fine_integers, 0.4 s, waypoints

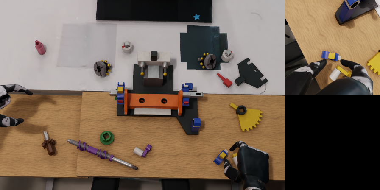R 359 -219 56, 29 41 -87, 91 -40 11, 26, tips 10 93 162, 10 142 177, -5 101 117, -19 108 113, -38 117 111. L 400 315 183, -6 -82 -57, 98 -17 13, 59, tips 9 93 160, 11 171 162, 26 112 111, 34 109 111, 57 108 108. Camera 119 -9 1117, 35 3 -94, 10 -100 0
35850,-21938,5640,-23771,-16002,-7194,2610,1036,9304,16183,1045,14228,17743,-489,10051,11736,-1938,10832,11306,-3829,11713,11051,39962,31494,18284,18102,14189,-8196,5919,906,9282,15961,1056,17124,16176,2584,11250,11112,3421,10898,11087,5742,10792,10763

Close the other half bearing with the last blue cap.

35747,-21208,3835,-23740,-15981,-6942,3216,1035,9336,16168,1045,14220,17741,-488,10052,11731,-1938,10832,11306,-3829,11713,11051,39989,31506,18308,18093,14189,-8191,6400,916,9353,15955,1056,17119,16177,2583,11251,11106,3421,10898,11087,5742,10792,10763
